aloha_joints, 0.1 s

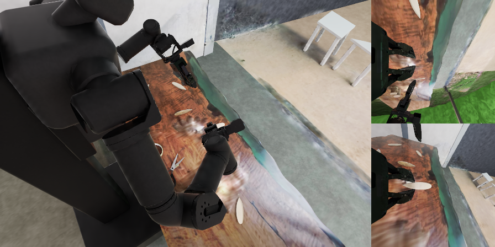R joints -5 -44 32 -101 -93 33 -22, 394 -130 84, 43 49 -76, -2 -84 -55, 26. L joints -15 14 7 -93 83 89 32, 432 103 163, 27 -60 -75, -8 -79 60, 27. Camera -21 -528 960, 30 47 -83, 84 -54 0
[-0.269, 0.250, 0.118, -1.623, 1.452, 1.560, 0.559, 0.29, -0.089, -0.766, 0.566, -1.767, -1.615, 0.568, -0.382, 0.27]

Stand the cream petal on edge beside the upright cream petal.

[-0.289, 0.211, 0.067, -1.549, 1.541, 1.515, 0.642, 0.27, -0.104, -0.714, 0.581, -1.749, -1.615, 0.562, -0.344, 0.16]
